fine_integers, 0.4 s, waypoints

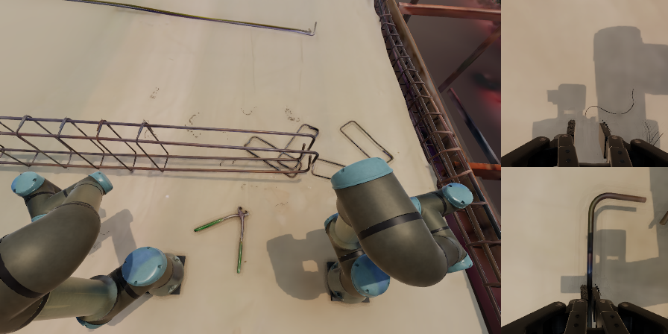R 213 -589 48, 0 0 -100, -13 99 0, 7. L 192 691 61, 0 0 -100, -83 -56 0, 30. Camera -108 21 1030, 50 1 -86, 4 -100 1
21295,-58942,4809,-2032,31336,-69,687,19184,69144,6112,27771,-14660,-40,3045

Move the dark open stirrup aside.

18864,-59849,4563,-1995,31347,-48,17,19187,69152,6125,27770,-14658,-41,2966
